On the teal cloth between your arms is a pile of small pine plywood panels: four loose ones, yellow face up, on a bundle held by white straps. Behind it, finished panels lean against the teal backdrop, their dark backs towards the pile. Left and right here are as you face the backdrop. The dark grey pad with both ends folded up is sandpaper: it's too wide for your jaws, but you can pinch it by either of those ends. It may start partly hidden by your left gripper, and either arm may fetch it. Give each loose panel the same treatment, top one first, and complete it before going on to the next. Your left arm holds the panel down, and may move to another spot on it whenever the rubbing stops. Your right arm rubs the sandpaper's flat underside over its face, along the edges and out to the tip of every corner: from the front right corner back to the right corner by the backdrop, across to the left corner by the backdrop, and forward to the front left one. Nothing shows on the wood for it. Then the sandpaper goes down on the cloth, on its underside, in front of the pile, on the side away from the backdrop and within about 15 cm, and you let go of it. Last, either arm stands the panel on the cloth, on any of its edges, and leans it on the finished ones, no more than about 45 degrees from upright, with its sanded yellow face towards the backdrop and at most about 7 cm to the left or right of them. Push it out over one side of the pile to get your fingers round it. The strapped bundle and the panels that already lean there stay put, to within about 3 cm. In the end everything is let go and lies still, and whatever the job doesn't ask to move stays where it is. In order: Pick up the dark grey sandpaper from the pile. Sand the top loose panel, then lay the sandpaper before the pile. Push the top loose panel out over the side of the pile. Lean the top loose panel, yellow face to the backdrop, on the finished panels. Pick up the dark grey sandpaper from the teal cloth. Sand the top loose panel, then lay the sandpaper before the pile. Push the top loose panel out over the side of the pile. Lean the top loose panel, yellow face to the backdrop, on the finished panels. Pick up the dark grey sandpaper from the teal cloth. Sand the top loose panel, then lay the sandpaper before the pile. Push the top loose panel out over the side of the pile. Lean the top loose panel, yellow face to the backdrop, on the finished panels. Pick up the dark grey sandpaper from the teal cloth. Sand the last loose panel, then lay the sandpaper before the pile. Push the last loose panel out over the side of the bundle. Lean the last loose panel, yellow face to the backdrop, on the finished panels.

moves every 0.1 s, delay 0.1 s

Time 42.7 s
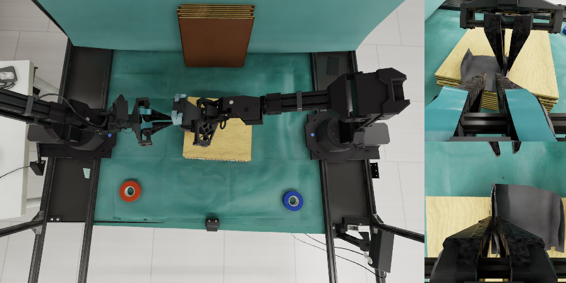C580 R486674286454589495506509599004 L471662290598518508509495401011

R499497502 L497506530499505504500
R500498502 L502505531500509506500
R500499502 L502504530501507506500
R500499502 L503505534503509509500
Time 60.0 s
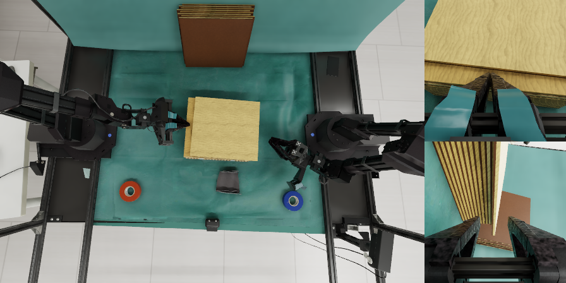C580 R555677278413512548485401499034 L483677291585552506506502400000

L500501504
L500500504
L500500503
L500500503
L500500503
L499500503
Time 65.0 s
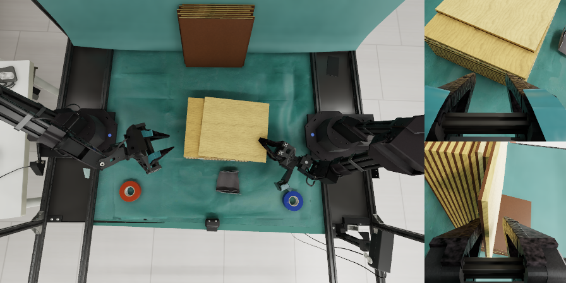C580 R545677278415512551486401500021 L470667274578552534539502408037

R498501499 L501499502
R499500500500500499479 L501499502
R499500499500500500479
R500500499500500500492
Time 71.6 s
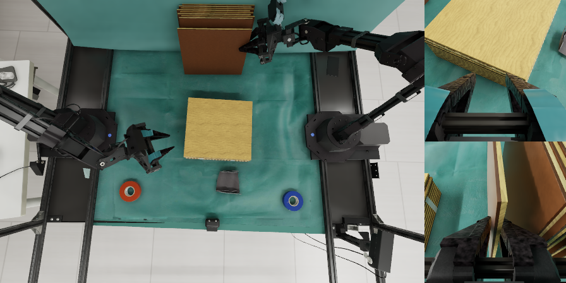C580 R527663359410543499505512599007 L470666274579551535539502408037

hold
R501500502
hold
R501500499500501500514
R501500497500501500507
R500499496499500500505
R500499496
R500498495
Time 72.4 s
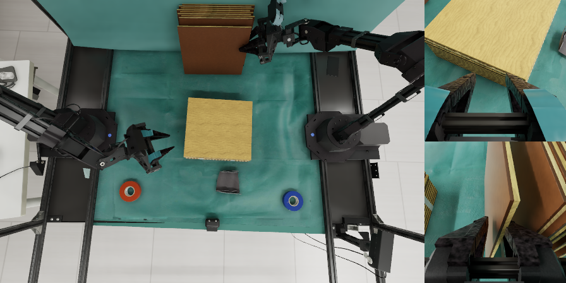C580 R527663360410544500505509599014 L470666274579551535539502408037

R500498496
R500497496
R508499500498503501500
R517499505498506500500
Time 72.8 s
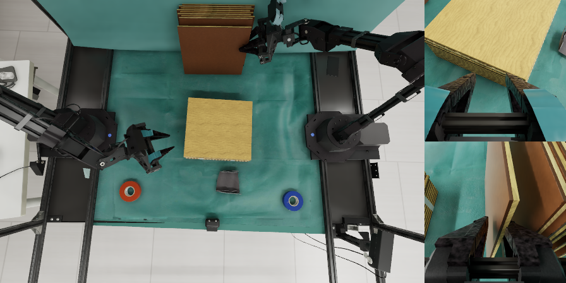C580 R528664359410544500506511599014 L470666274579551535539502408037

R528498510498510500505
R535497511498512500505
R539495498499514499509
R541493483499515499507
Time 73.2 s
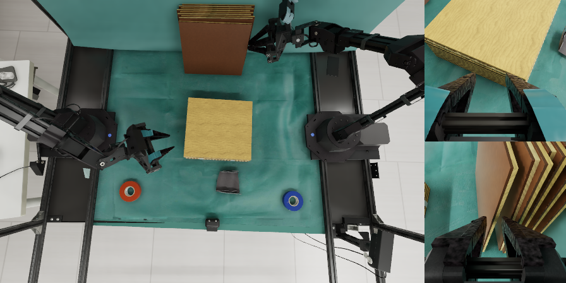C580 R539663362412545512520513597021 L470666274579551535539502408037

R528487458502512500505
R516484439504510500500
R507482427506505502500
R503483422506501503500
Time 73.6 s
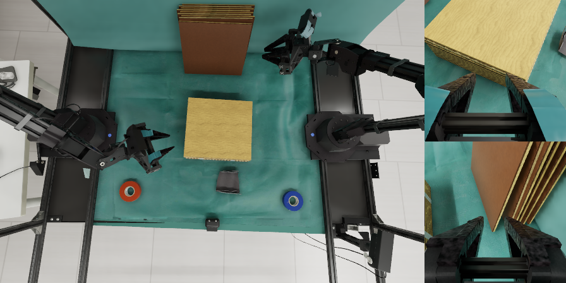C580 R547657345414543527533508594026 L470666274579551535539502408037

R503488423505498505500
R503491423504495505500
R500497423501490504505
R498501423499487503505
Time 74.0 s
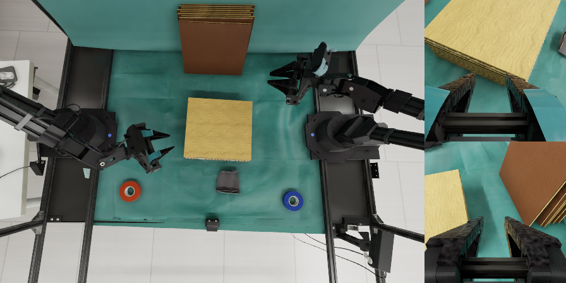C580 R549651318410535526528503596028 L470666274579551535539502408037

R494507423496483499500
R492512421493481496500
R489518423493481490500
R487522423494481485500
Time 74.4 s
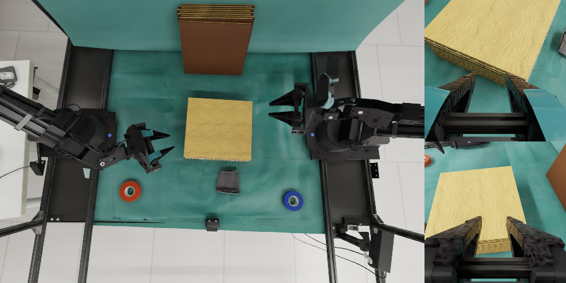C580 R547653291407538504508509599030 L470666274579551535539502408037

R484522425496483481500
R483521425498485480500
R482521425501488479500
R482522425503490478500
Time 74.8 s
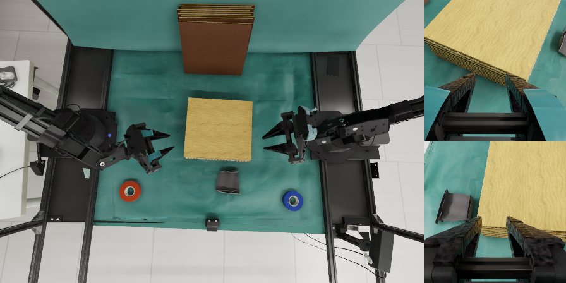C580 R542660265420558487493513599030 L470666274579551535539502408037

R478526428506494478500
R475530430507498478500
R469537441508503479500
R465542450508507481500
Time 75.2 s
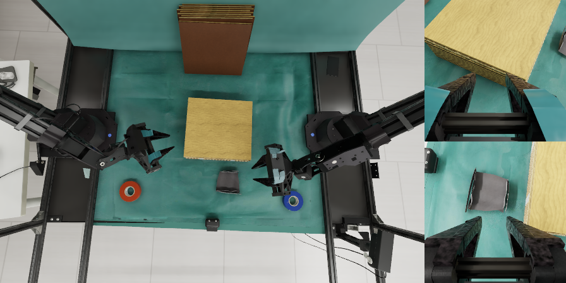C580 R534671243439579490493507600030 L470666274579551535539502408037

R466539463507508485500
R470533471505507488500
R479522479503505492500
R486514484502503495500
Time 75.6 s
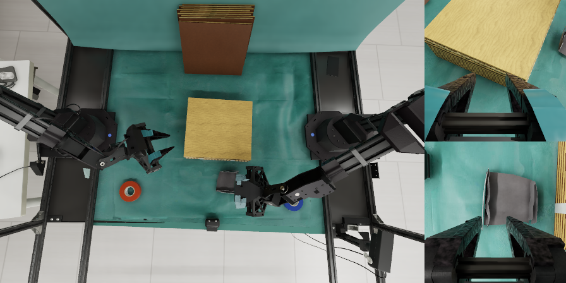C580 R524684233453588502505501600030 L470666274579551535539502408037

R491504490
R496500492
R497498493
R498498494501497502500
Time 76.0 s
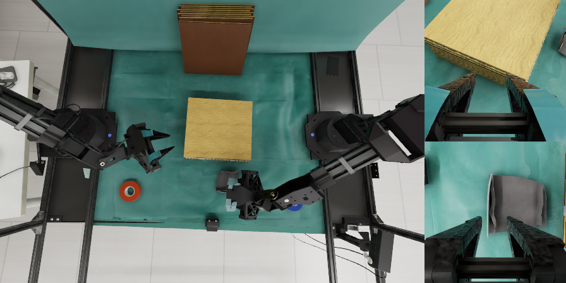C580 R522685232456590504508500600030 L470666274579551535539502408037

R498498494500497502500
R498498494
R499499495
R499499497
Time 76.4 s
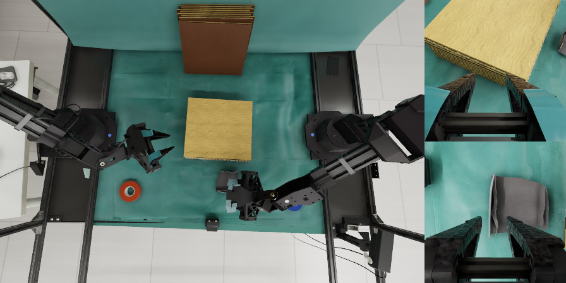C580 R522685231455589503506500600030 L470666274579551535539502408037

hold
hold
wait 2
R495508501
R492515502501501500500
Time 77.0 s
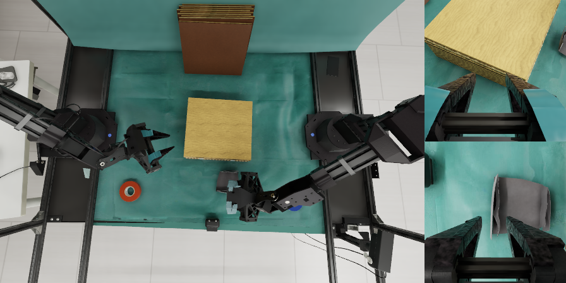C580 R522686231454589502505500600030 L470666274579551535539502408037

R487523504
R484528507500503500500
R487525508499503500500
R491520508
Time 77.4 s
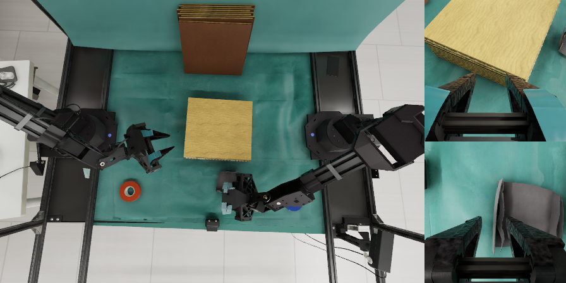C580 R518695231454589503505499600030 L470666274579551535539502408037

R495511506500502500485
R498506505500502500485
R500505505500503499491
R501505503
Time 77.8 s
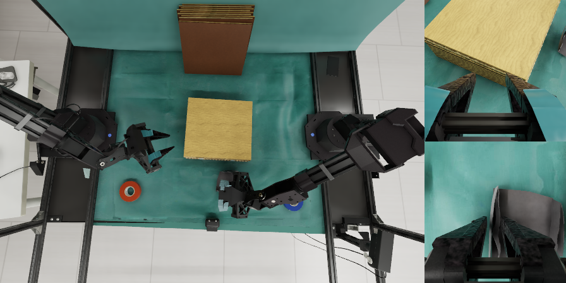C580 R517696231453588503506499600016 L470666274579551535539502408037

R502505503
R502504503
R502504503500501499484
R502504503500501499484
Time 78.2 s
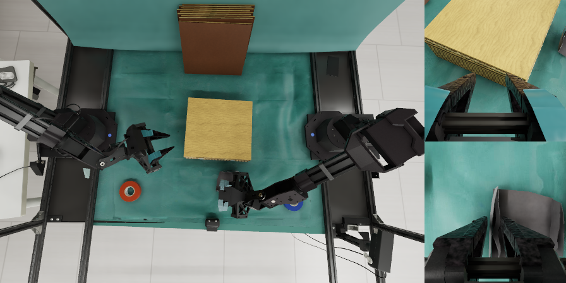C580 R516696232453588504506499600006 L470666274579551535539502408037

R502504502500501499495
R503505502
R502504502
R502504502
R502504502
R502504502
R504496502500502499498
R505487501
R508468501499504499498 L506503499500498500500
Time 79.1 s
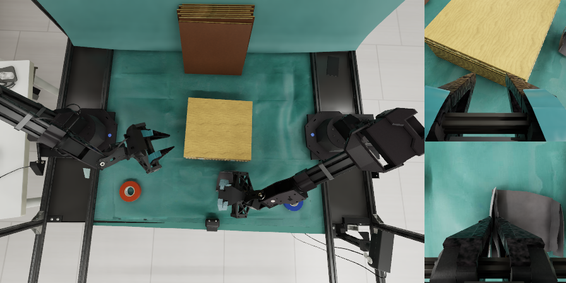C580 R517696232454589504508499600003 L470666274579551535539502408037

R509450498498505500498 L513506498500495500500
R508429497496506502498 L526511497500491499500
R509419496496507503498 L536513496499489499500
R512434520495509503498 L538514497500488499500
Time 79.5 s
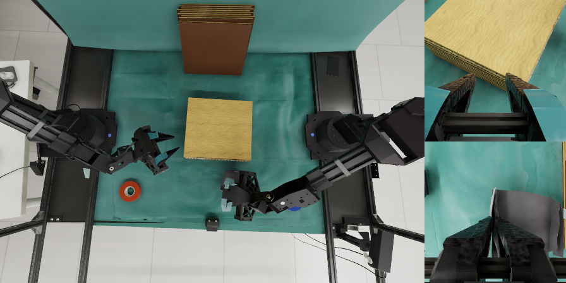C580 R520678232456589506516501599003 L476671274575552541547503412037

R515453542495510503498 L537513497500488499500
R515479565495512502498 L528510497499491499500
R514497579496513501498 L521505498499493498500
R513508573497511501498 L512506499499496498500
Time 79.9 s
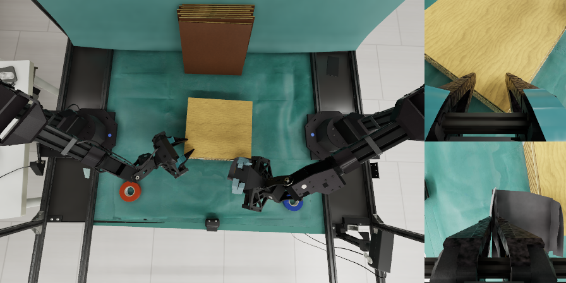C580 R525668249454589507527507596003 L486676273570552550556503417037

R512511563497509502498 L506507499
R509516538498505501498 L503509499
R505520521499503501498 L503510499
R503520508 L501508499
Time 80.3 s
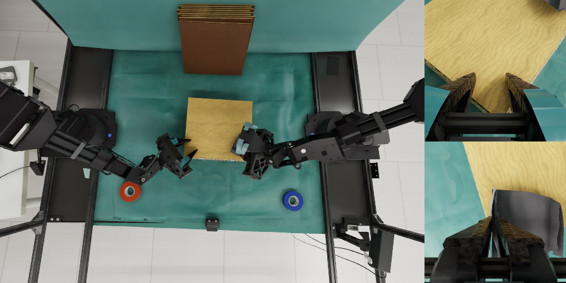C580 R528673265454588508535510593003 L488677273571549551558501419037

R502520505 L500508499
R502514505 L499507499
R502509505 L499507499
R502506505 L499507499
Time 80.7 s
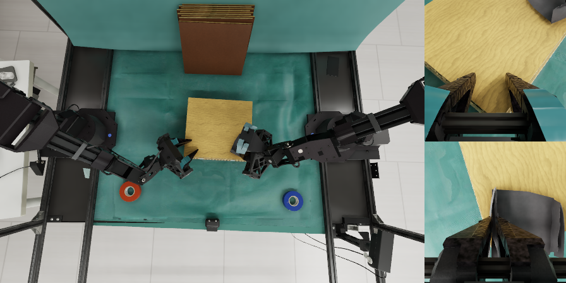C580 R528676264453588507534511593003 L488677273571549551558501418037

R502505505 L499507499
R502505505 L499507499
R503505505 L499507499
R502504504 L499507499
R502504505 L499507499
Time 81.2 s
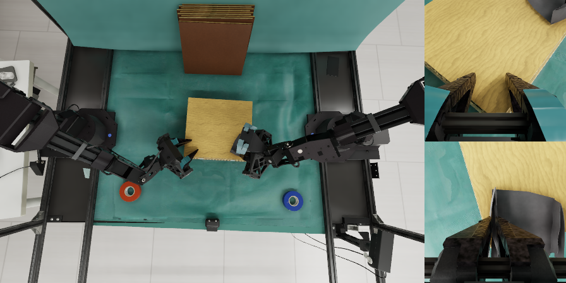C580 R528677265453588507534510594003 L488677273571549551558501418037

R502504504 L499507499
R502503504 L499508499
R501502504 L499508499
R501502504 L499507499
R501502504 L499508499
R501502503 L499508499
R501502503 L499508499
R501502503 L499508499
R501502503 L499507499
R501501503 L499507499
R501501503 L499508499
R501502503 L499507499
R501501495501501498498 L499507499
R502501486503501498498 L499508499
R502501480504500498498 L499507499
R503501475504498498498 L499508499
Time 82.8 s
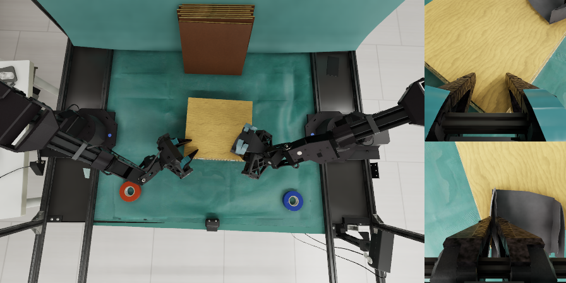C580 R528677265454588512538508592003 L488677273571549551558501418037

R504497487502494498498 L499508499
R505492499501490499498 L499508499
R506496516500488499498 L499507499
R504498533499490501498 L499508499
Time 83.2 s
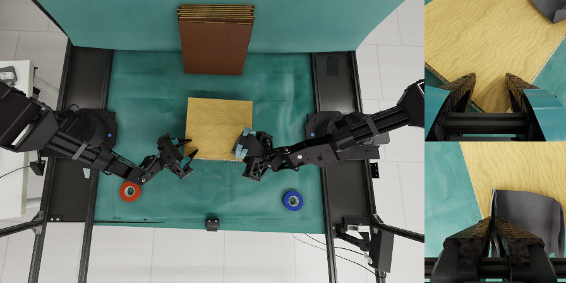C580 R529677265456589510529503596003 L488677273571549551558501418037

R503501545498491501498 L499508499
R503503549499491501498 L499507499
R504503550499494500498 L499507499
R504502549499495500498 L499507499
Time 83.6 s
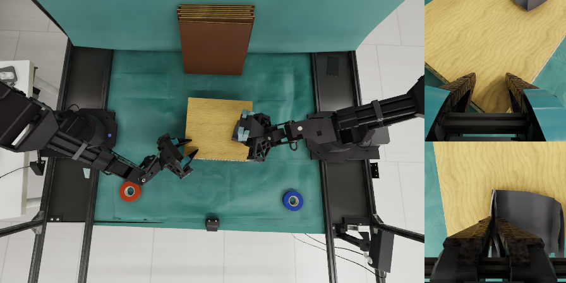C580 R530677281453588503516505599003 L488677273571549551558501418037

R505503550499496500498 L499508499
R505502551499497500498 L499507499
R505501551499497500498 L499508499
R505502551498496499498 L499507499
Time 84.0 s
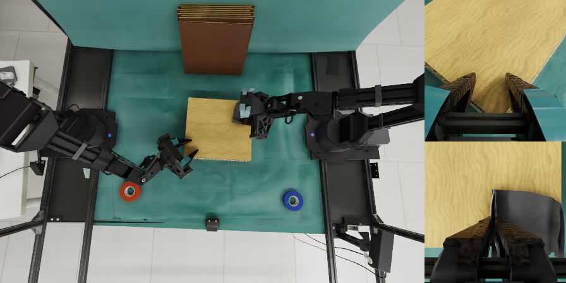C580 R531677298453588500508504600003 L488677273571549551558501418037

R503502541498497499498 L499508499
R502502534 L499507499
R501496520 L499508499
R500490511 L499507499
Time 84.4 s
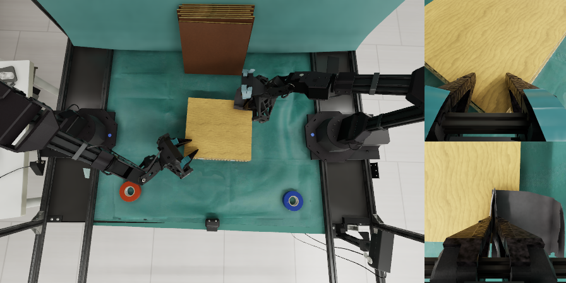C580 R532677309454588497505506600003 L488677273571549551558501418037

R489490506 L499507499
R478491504 L499507499
R464493502501498502498 L499507499
R455496501501498503498 L499507499
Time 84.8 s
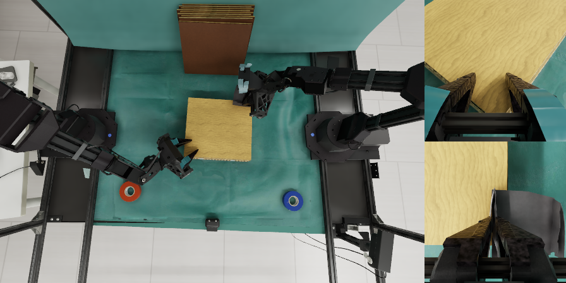C580 R529677312456590498508506600003 L488677273571549551558501418037

R449500497501497503498 L499507499
R448504495501497502498 L499507499
R448503493501497502498 L499507499
R448503492501497501498 L499507499
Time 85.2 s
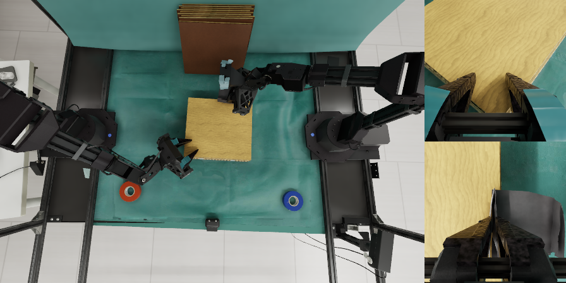C580 R513677315454589499508506600003 L488677273571549551558501418037

R449503491500497501498 L499507499
R449503489500496500498 L499507499
R450503489500496500498 L499507499
R450503487500496500498 L499507499
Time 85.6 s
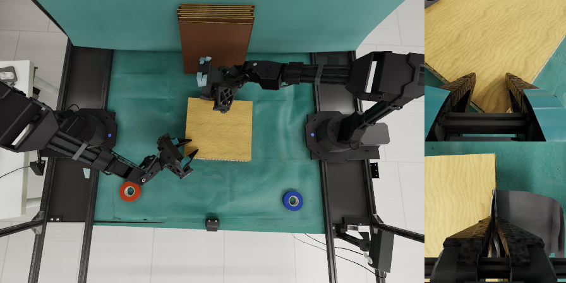C580 R498677318454589499509505599003 L488677273571549551558501418037

R459502482500495500498 L499507499
R467499480500495501498 L499507499
R478498468504495501498 L499507499
R484491455509495501498 L499507499
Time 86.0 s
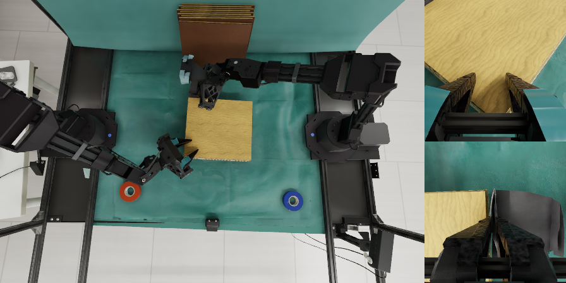C580 R489680321456590502511503599003 L488677273571549551558501418037

R485491439509493501498 L499508499
R485490424506491502498 L499508499
R485491410502490503498 L498507500
R484491398500488503498 L497507502499499503500
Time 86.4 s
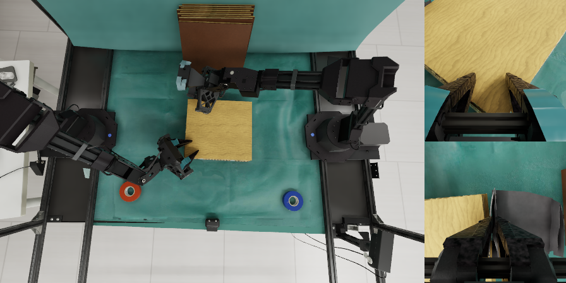C580 R488679318457589514516493598003 L489677272572549550557501418037

R485492396493487503498 L497508504499498503500
R487495396486487503498 L497508505499497503500
R490486408484489502498 L497507506499497502500
R492477418486490502498 L497508507500497502500
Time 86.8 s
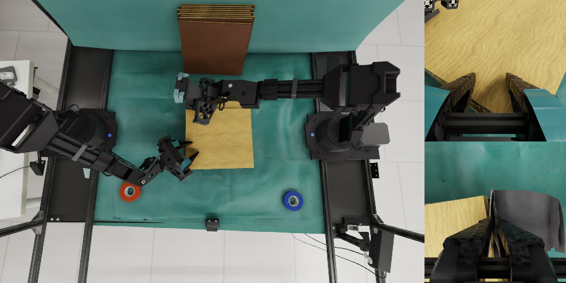C580 R486679307456589507514499599003 L489677271572549549556501417037

R492477425490490502498 L496508507500497502500
R490478432494489504498 L496507508500497502500
R489484437495490505498 L492503507501499502500
R489488439496490505498 L487498506501501501500
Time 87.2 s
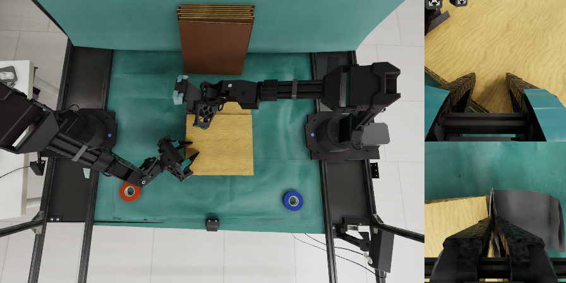C580 R487678303458591502514505599003 L489677271572549549556501417037

R489488439496490505498 L477489506501505498492
R492488448497491504498 L470480503500508495492
R495488463498494503498 L467472508503518488486
R496489478499496503498 L465470513506527483490
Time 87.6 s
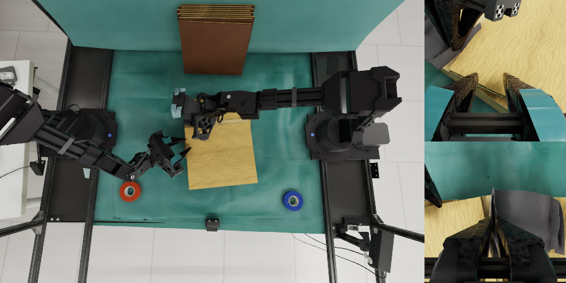C580 R485678292456590496508508599003 L480672274579543543548500412027

R496489483499497503498 L470478524507529483488
R496488483499497503498 L478486531506525486492
R496488485499497503498 L486494524504516492500
R496489487500497503498 L489497525502512495495
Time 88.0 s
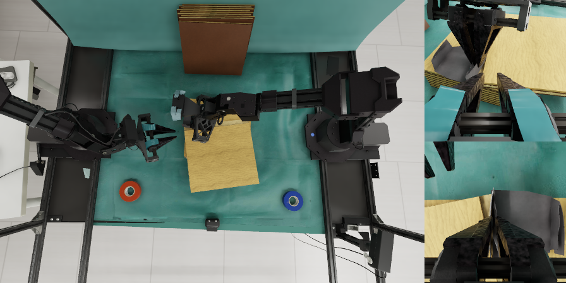C580 R485678289456590495507509599003 L472666284594526521522498402015

R497490492500498503498 L491498525500512495495
R498492498 L492500525500507497500
R498494504 L497501527500507500500
R499496506 L499500514500507501500
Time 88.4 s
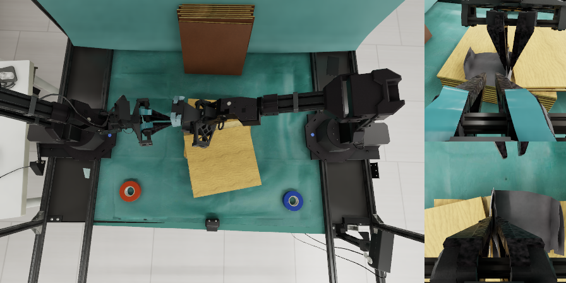C580 R485676286454589494504509599003 L470665291597521508509494401010

R499497506 L500502529499505502500
R499498506 L505500531500509504500
R499499506 L506500529502507504500
R499499504 L507500533504509507500
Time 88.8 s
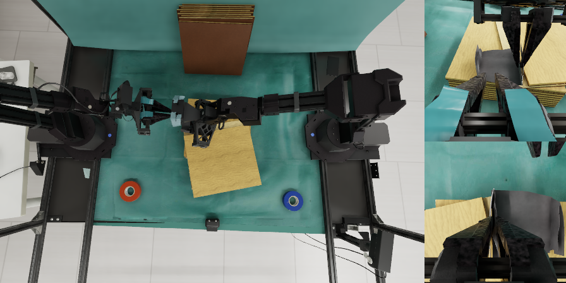C580 R484676286454589494504509599003 L470666302597526502504493400010

R500499504 L514503531506517512495
R500499502 L511503530506513510495
L514505532510516513500
L525510519508519512496
